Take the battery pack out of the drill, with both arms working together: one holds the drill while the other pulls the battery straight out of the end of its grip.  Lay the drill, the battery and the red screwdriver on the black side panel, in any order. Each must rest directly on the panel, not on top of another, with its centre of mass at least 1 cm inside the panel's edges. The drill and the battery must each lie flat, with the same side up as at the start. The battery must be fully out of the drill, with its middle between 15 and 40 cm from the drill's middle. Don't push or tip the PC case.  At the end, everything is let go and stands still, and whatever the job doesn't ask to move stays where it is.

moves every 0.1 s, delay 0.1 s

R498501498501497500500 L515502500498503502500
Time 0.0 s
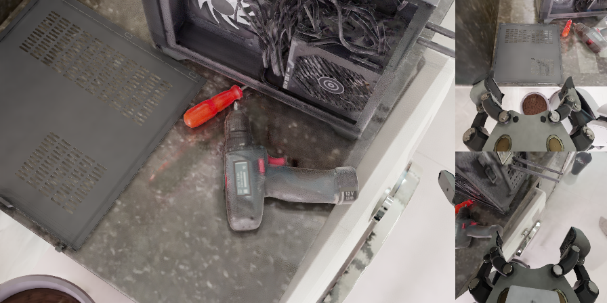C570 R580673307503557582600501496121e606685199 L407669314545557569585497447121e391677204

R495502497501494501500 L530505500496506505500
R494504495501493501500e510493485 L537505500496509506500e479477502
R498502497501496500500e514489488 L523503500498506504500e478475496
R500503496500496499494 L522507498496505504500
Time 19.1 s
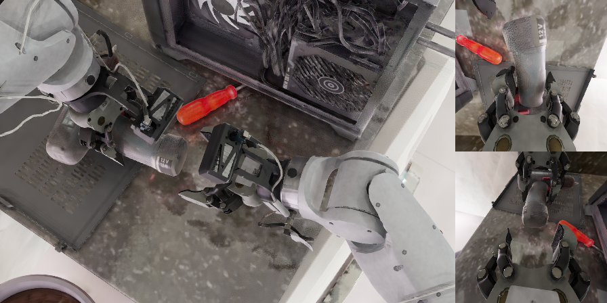C570 R483694316412536530532499595087e581686233 L464699327535592481452501413058e418598276

R491501503 L490501502
R491501502 L489502502e514493502
R493500502 L492503501e519491502
R495500502 L491502502
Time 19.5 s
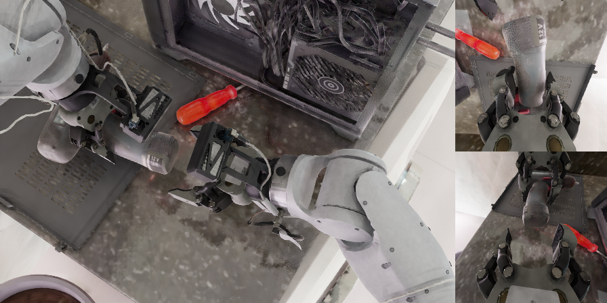C570 R480694317412536530532499595087e578686234 L461699328536591481451501413058e419597276

R495500502 L491502502
R494501502 L492502502
R494501502 L492502501e514496502
R495500502 L493502501e518495502
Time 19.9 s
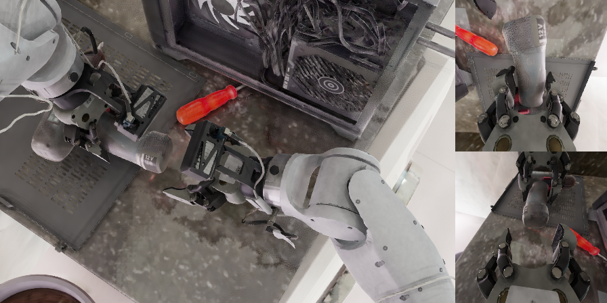C570 R478694317412536530532499595087e577685235 L459699329536592481451501413057e422596277

R498500501 L493502500
L495501501
L498500501
hold
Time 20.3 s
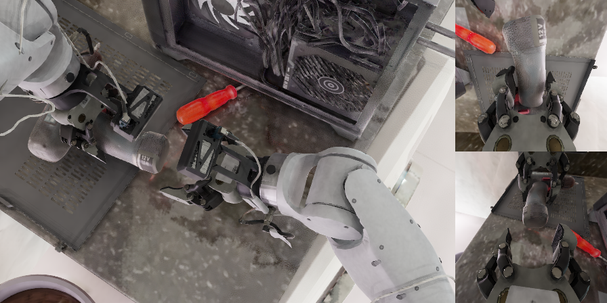C570 R477694317412536530532499595087e576685235 L458699329535592481451501413057e426595277

hold
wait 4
R494505505501501502500 L500505500
R489511508502502504500 L500510500
R491511504 L499510499
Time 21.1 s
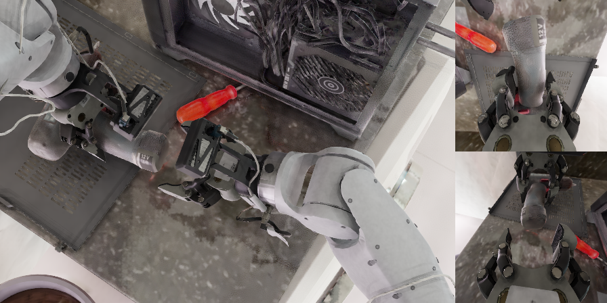C570 R476695319411534532534498594087e575686236 L458700329535592482452501413057e426595277

R491508502 L500509498e511503504
R489504504 L501508500e514503504
R491503503 L498507498
R492501503 L497506498
